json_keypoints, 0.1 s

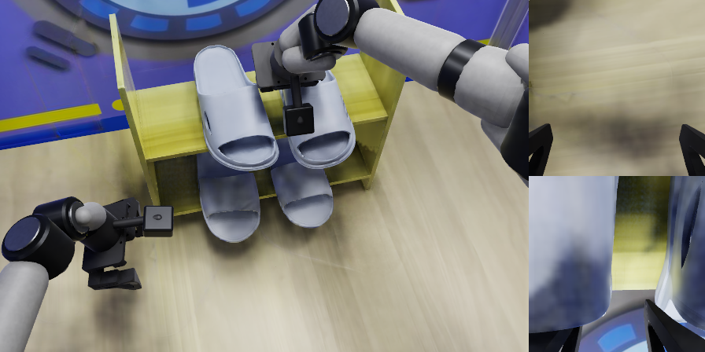R 629 -58 287, 49 1 -87, 3 100 2, 42. L 433 223 141, -6 -31 -95, -99 14 2, 89. Camera 28 104 941, 54 -12 -84, -22 -98 0
{"right": {"points": [570.4, -58.2, 391.7, 628.3, -88.6, 286.4, 630.1, -26.4, 287.8]}, "left": {"points": [439.7, 260.2, 254.9, 378.5, 230.4, 142.0, 486.5, 214.8, 140.3]}}

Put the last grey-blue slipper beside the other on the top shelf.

{"right": {"points": [557.7, -62.8, 411.6, 622.5, -93.7, 310.5, 626.4, -31.2, 313.3]}, "left": {"points": [439.6, 260.2, 254.7, 377.9, 230.5, 141.8, 486.7, 214.7, 140.1]}}
